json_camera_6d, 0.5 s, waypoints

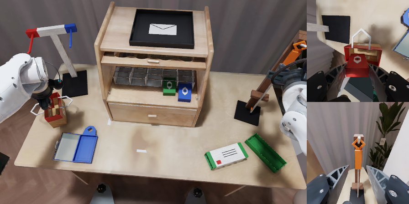R 435 -109 618, 36 -56 74, 93 31 -21, 46. L -454 -13 821, -27 34 90, 32 91 -24, 50. Camera 821, 0 -56 -83
{"right": {"position": [0.435, -0.109, 0.618], "rotation": [0.110, -0.765, -0.634, 0.926, 0.311, -0.214], "gripper": 0.046}, "left": {"position": [-0.454, -0.013, 0.821], "rotation": [0.906, -0.226, 0.357, 0.324, 0.914, -0.244], "gripper": 0.050}}

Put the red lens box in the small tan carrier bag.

{"right": {"position": [0.435, -0.109, 0.618], "rotation": [0.111, -0.765, -0.634, 0.926, 0.311, -0.213], "gripper": 0.046}, "left": {"position": [-0.457, 0.002, 0.868], "rotation": [0.907, -0.225, 0.355, 0.324, 0.913, -0.249], "gripper": 0.039}}
